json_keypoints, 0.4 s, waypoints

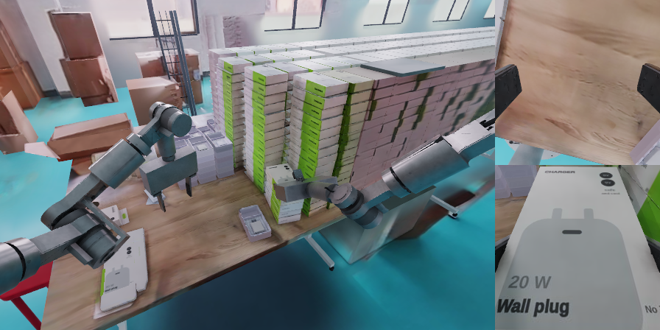R 700 -137 152, 80 24 -55, 29 -96 0, 86. L 640 247 132, 5 6 -100, 73 -68 0, 94. Base. Camera 52 -1 680, 82 1 -57, 1 -100 0
{"right": {"points": [603.6, -165.4, 217.8, 684.4, -86.2, 151.4, 714.7, -187.8, 151.6]}, "left": {"points": [634.5, 239.8, 251.9, 681.8, 207.7, 131.9, 598.3, 285.4, 132.5]}, "base": [0.0, 0.0, 0.000]}

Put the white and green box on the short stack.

{"right": {"points": [603.9, -165.3, 218.1, 683.7, -82.4, 151.7, 716.1, -191.6, 152.0]}, "left": {"points": [634.5, 239.9, 251.8, 681.8, 207.9, 131.9, 598.3, 285.6, 132.5]}, "base": [0.0, 0.0, 0.001]}
